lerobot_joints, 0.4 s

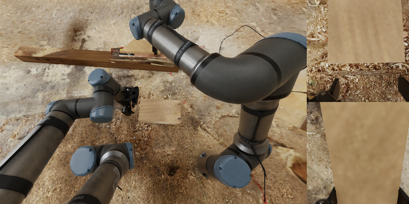R joints -53 -126 -64 -80 90 -44, 670 29 183, 0 0 -100, 99 -17 0, 83. L joints -81 -69 -143 -61 75 100, 295 148 106, -1 -26 -97, -100 2 1, 87. Camera 69 2 769, 36 4 -93, 6 -100 -2
{"right_j1.pos": -53.0, "right_j2.pos": -126.2, "right_j3.pos": -64.2, "right_j4.pos": -79.6, "right_j5.pos": 89.9, "right_j6.pos": -43.8, "right_grip.pos": 95, "left_j1.pos": -81.0, "left_j2.pos": -68.7, "left_j3.pos": -142.9, "left_j4.pos": -61.3, "left_j5.pos": 75.4, "left_j6.pos": 99.9, "left_grip.pos": 99}

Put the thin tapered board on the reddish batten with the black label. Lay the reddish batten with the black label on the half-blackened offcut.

{"right_j1.pos": -52.8, "right_j2.pos": -126.6, "right_j3.pos": -64.6, "right_j4.pos": -78.9, "right_j5.pos": 89.9, "right_j6.pos": -43.9, "right_grip.pos": 49, "left_j1.pos": -81.0, "left_j2.pos": -68.7, "left_j3.pos": -142.9, "left_j4.pos": -61.3, "left_j5.pos": 75.4, "left_j6.pos": 99.9, "left_grip.pos": 100}
